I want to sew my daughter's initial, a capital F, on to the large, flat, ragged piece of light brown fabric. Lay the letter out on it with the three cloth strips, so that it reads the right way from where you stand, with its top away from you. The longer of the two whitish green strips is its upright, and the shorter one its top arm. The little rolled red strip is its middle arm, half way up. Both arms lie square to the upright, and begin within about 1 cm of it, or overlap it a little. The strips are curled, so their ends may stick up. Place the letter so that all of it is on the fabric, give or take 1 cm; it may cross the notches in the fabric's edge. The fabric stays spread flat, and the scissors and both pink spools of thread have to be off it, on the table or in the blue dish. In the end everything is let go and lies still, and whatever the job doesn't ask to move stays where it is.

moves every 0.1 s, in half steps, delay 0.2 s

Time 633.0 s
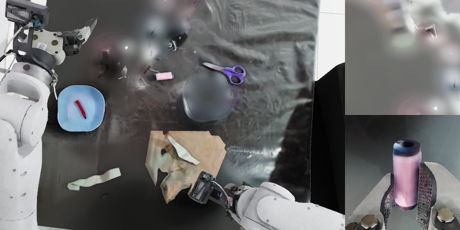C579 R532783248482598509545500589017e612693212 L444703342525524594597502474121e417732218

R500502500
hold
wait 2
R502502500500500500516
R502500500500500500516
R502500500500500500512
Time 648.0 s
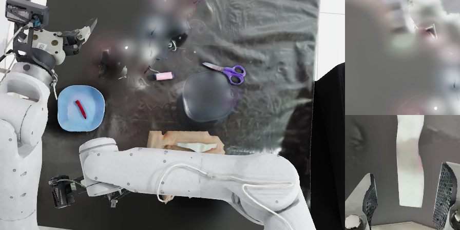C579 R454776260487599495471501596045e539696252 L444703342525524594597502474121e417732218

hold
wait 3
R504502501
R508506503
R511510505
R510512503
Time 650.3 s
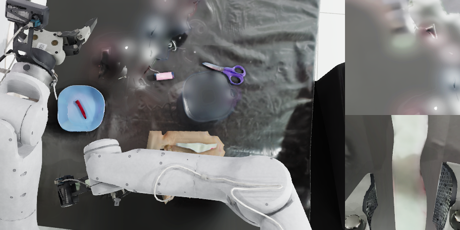C579 R455785260488599495471501596045e537697251 L444703342525524594597502474121e417732218

R500506498e501516492
R500508498e501518492
R500500500
R500500500
hold
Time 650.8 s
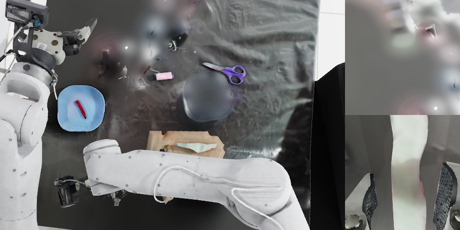C579 R454785261488599496470501595046e537699250 L444703342525524594597502474121e417732218

hold
hold
R500498500
R500498500500500500464
R500498500500500500464
R500500500500500500475
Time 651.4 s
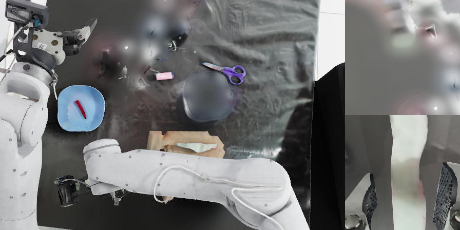C579 R455785261488599495470501596040e537699250 L444703342525524594597502474121e417732218

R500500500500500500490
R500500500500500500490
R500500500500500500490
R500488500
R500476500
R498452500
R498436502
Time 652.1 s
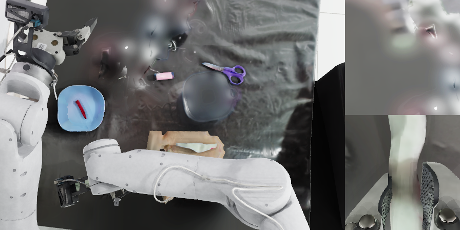C579 R455784260488599495470501595020e537698250 L444703342525524594597502474121e417732218

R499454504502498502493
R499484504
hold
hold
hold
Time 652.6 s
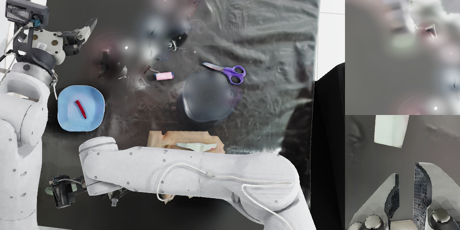C579 R454775260488599495470501595010e539695252 L444703342525524594597502474121e417732218

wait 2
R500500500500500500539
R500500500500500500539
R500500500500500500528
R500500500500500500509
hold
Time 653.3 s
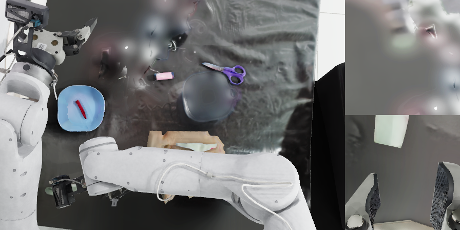C579 R454775260488599496470501595044e539695252 L444703342525524594597502474121e417732218

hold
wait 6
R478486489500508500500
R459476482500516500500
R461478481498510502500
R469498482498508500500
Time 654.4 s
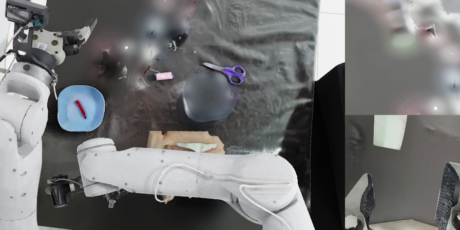C579 R452774260488599496474500597049e537695252 L444703342525524594597502474121e417732218

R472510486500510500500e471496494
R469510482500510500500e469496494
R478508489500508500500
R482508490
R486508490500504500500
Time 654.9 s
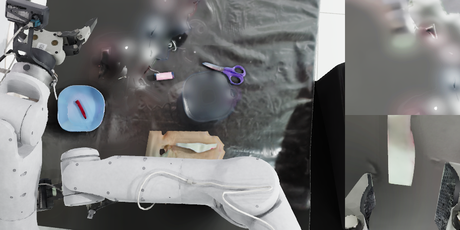C579 R444774256487599497483500599049e530694250 L444703342525524594597502474121e417732218

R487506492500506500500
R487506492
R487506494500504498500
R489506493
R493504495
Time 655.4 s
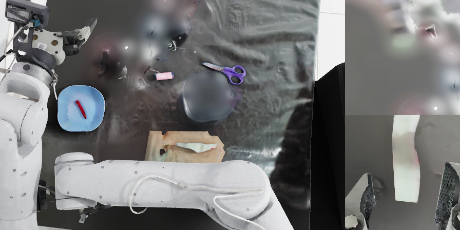C579 R441775254487599498487501599049e527695249 L444703342525524594597502474121e417732218

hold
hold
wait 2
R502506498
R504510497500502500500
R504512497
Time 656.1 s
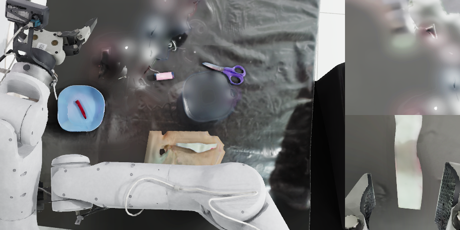C579 R440776254488599498488501599049e525696248 L444703342525524594597502474121e417732218

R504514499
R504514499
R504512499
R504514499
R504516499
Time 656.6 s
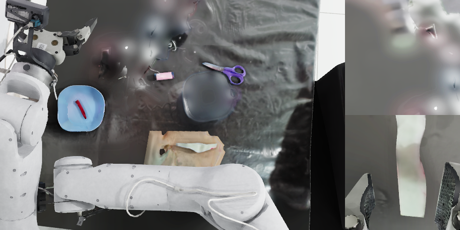C579 R440779253487599498489500599049e525697247 L444703342525524594597502474121e417732218

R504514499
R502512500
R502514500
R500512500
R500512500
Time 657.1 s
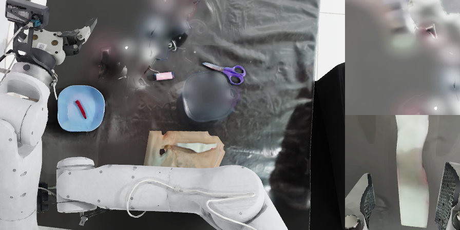C579 R441782253488599498489500599049e525698247 L444703342525524594597502474121e417732218

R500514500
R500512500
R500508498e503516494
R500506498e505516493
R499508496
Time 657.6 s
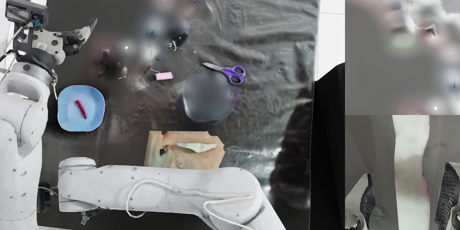C579 R441785253488599498489500599049e525700246 L444703342525524594597502474121e417732218

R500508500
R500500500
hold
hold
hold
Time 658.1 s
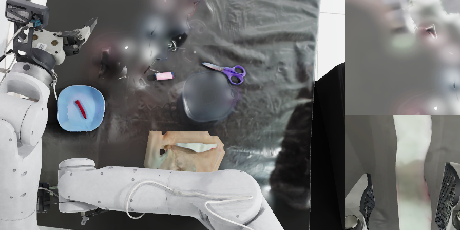C579 R441785253487599498489500599050e525701245 L444703342525524594597502474121e417732218

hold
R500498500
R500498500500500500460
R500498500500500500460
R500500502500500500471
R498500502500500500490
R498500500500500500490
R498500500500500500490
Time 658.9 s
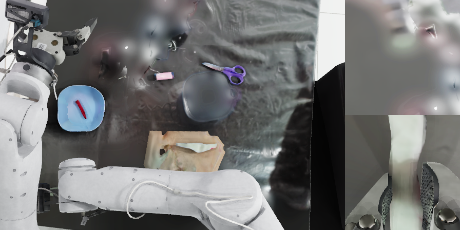C579 R441785253488599498489501599020e525701245 L444703342525524594597502474121e417732218

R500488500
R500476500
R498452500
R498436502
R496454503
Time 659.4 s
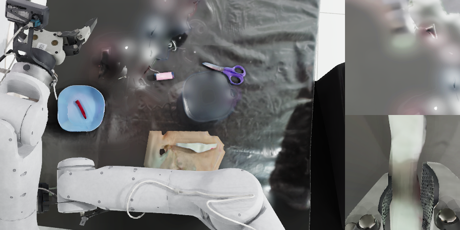C579 R441782253488599498489501599020e525700245 L444703342525524594597502474121e417732218

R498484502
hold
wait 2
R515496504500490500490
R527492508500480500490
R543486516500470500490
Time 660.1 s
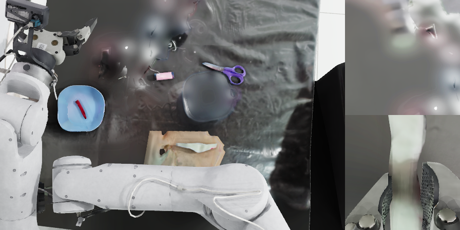C579 R441775253488599498487501599020e527697248 L444703342525524594597502474121e417732218

R549484519500464500490
R554484523502462500490
R556486522502462500490e548464524
R556488522502462500490e545464522
R558490524502462500490
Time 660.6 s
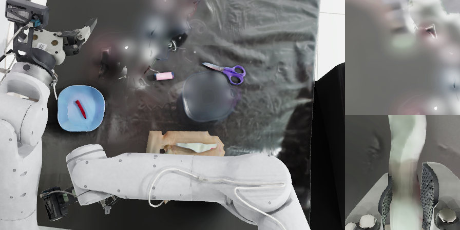C579 R452772256489599494458501591020e536693252 L444703342525524594597502474121e417732218

R558492524500462500490
R558494522500464498490
R558496522502464500490
R555498520502462500490
R557500520500462500490e528442512
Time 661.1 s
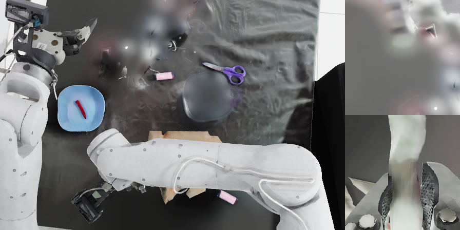C579 R465770260491599490429501570020e546686256 L444703342525524594597502474121e417732218

R555500518500462500490e505390520
R567500529503462495490
R565500531505460495490
R562502526503460495490e500438500
R560504522501462496490
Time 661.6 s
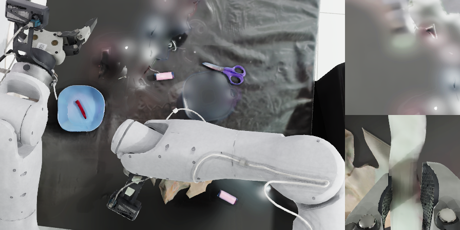C579 R478770264493599487409499542020e551671258 L444703342525524594597502474121e417732218

R559504520502462498490
R557506518502462498490e497452496
R546520514500472498490e477458497
R536530515501480496490
R526534511502486498490
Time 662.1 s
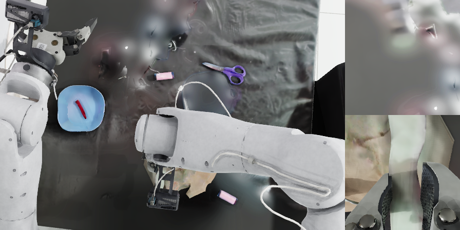C579 R491772269498599487400499508020e552660258 L444703342525524594597502474121e417732218

R513522504502492498490
R506520499e476494499
R500520500e473494498
R505518505
R501516504
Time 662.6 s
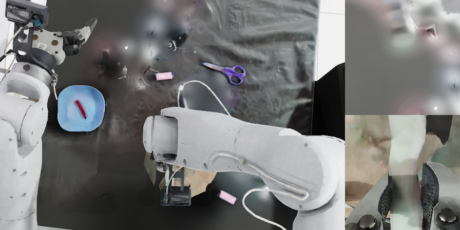C579 R495778270500599487400500500020e548659258 L444703342525524594597502474121e417732218

R500516500
R500516500
R502516500
R500512500
R500506500
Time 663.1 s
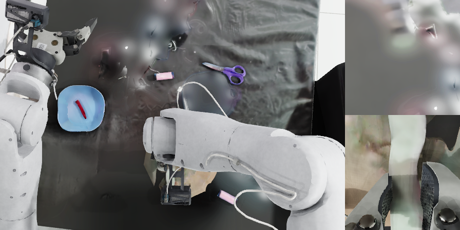C579 R496781270501599487400501500020e546661258 L444703342525524594597502474121e417732218

hold
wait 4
R499502506
R498502512
R496502513
R497500506
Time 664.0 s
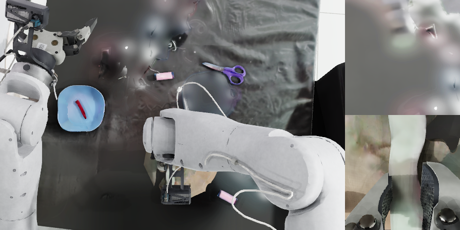C579 R496783271501599488400501499020e545662258 L444703342525524594597502474121e417732218

hold
hold
hold
R500500498498500500515
R500500500500500500515
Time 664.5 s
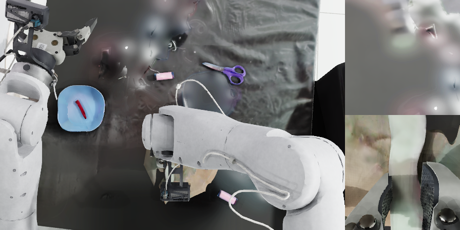C579 R495783272501599488400501499020e544662258 L444703342525524594597502474121e417732218

R500500502500502500511
hold
hold
hold
hold
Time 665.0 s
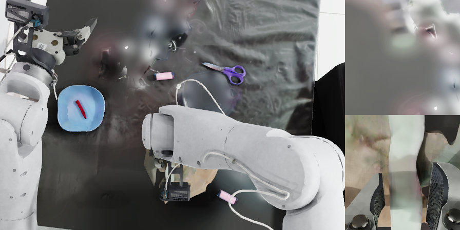C579 R495783272501599487400501500033e544662258 L444703342525524594597502474121e417732218

R500476500
R500454498
R493430505500506502500
R487418510498512502500
R476442517498524502500
R469472521497534505500e488488498
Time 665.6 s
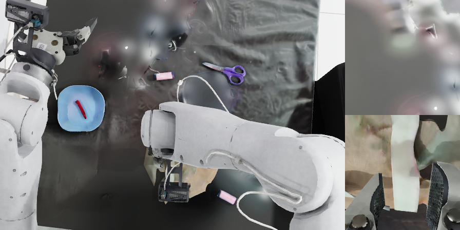C579 R495773272500599486400501503033e546657258 L444703342525524594597502474120e417732218

R464492519495536505500e480500499
R469498525496534503500
R469500523497536505500
R464500517495538505500
R466500517495538505500e482504499
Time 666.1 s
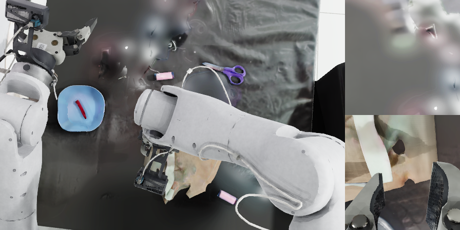C579 R487767277492598483406498533033e545654257 L444703342525524594597502474120e417732218

R464500519497536506500e477500497
R471500522499534504500
R469500523499536504500
R466502519499536506500
R464500517497536506500
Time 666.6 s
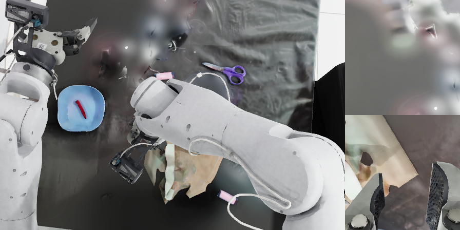C579 R478767281481597483423496563033e542657257 L444703342525524594597502474120e417732218

R466500519497536506500
R466500519499536506500
R466502517499536506496
R466502517499536506500e508524503
R466502517501536508500e513530504
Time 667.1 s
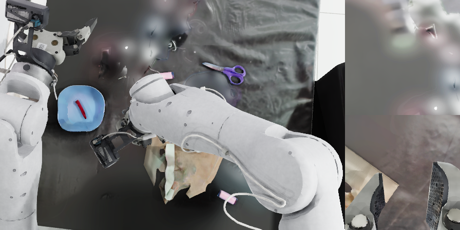C579 R469767286471595489449494586033e541660258 L444703342525524594597502474120e417732218

R464502515499538510500
R465504513499538508500
R466504515499536506500
R465504513501536506500e502532500
R464504515501536508500e504538499
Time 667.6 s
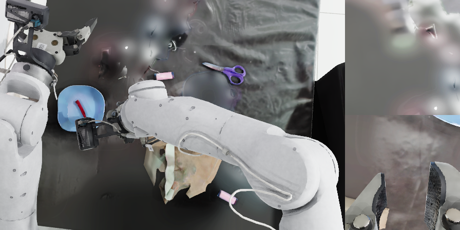C579 R461768292463593502482491598030e542665258 L444703342525524594597502474120e417732218

R463506509499536508500
R465508513501536508500
R463508513503536508500
R465508513503536506500
R463510511503536506500e481546493
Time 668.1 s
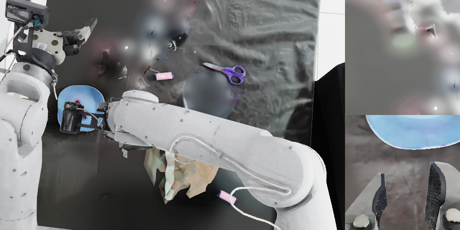C579 R453769297460590517516489598030e541672258 L444703342525524594597502474120e417732218

R463510511503536506500e478552489
R461512508501536508500
R461512512503536508500
R474508504501520504500
R478506501500518502500
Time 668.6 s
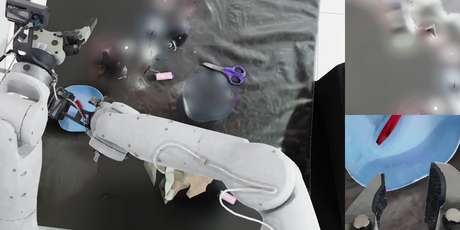C579 R445771302465587533549487586030e535681255 L444703342525524594597502474120e417732218

R479504509503522504500
R475506506503520504500e473536482
R482504501502512502500e484530486
R486506498498512502500
R486504502500514502500
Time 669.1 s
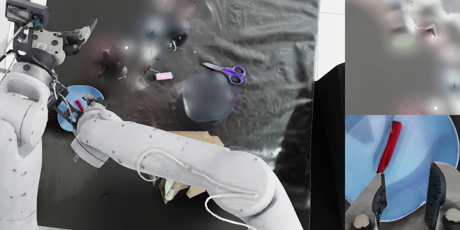C579 R440772304469586541563486576030e528687252 L444703342525524594597502474120e417732218

R484504504502514502500
R482504503502514502500
R484504504502514502500
R488502502500508502500e484520486
R492500497e495516491
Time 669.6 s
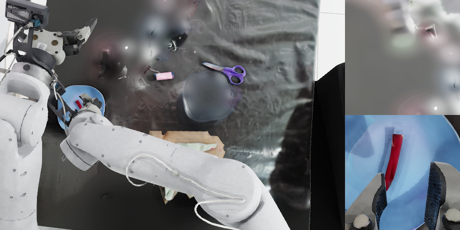C579 R438774306474585546572486567030e523691249 L444703342525524594597502474120e417732218

R497502496
hold
hold
hold
hold
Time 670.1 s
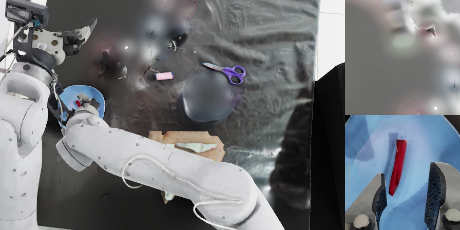C579 R436774306474585547574486566030e521693247 L444703342525524594597502474120e417732218

R500506498
R498512498
R495512497
R495512497
R495514497
R497512496
R497512496
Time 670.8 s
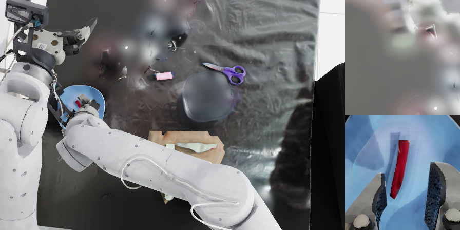C579 R436776306474585547574487566030e520694246 L444703342525524594597502474120e417732218

R498514498e492520487
R498514498e494520487
R497516492
R497514496
R498510498
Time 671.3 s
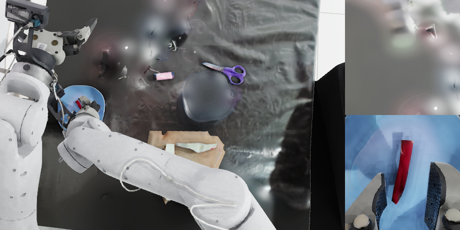C579 R436780306474585547574486566030e519697244 L444703342525524594597502474120e417732218

R498512498
R498514500
R498512498
R497510494
R497508496e496522484
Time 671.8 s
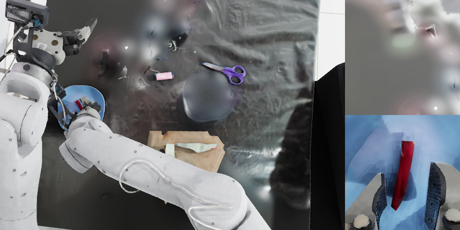C579 R436782306474584547574486566030e518700242 L444703342525524594597502474120e417732218

R497508496e496522482
R499510492
R500500500500500500500
R500500500
hold
